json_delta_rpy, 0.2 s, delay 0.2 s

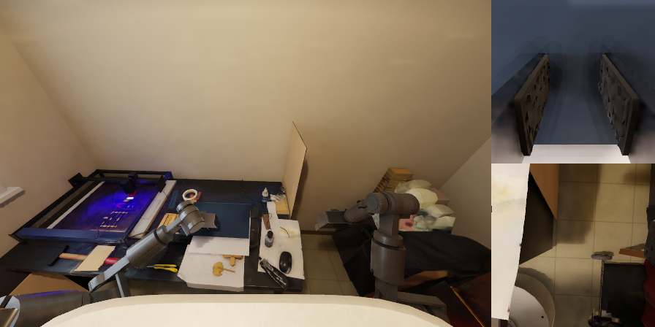R 468 -366 181, 35 0 -94, -1 -100 0, 94. L 547 216 65, 35 -2 -94, -5 -100 1, 29. Base. Camera 57 0 828, 81 0 -58, 0 -100 0

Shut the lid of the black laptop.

{"left": {"position": {"x": 0.4, "y": -0.9, "z": -0.1}, "rotation": {"roll": -0.2, "pitch": -0.1, "yaw": 0.0}, "grip": 0.30}, "base": {"forward": 0.1, "left": 0.0, "turn_left": 0.1}}
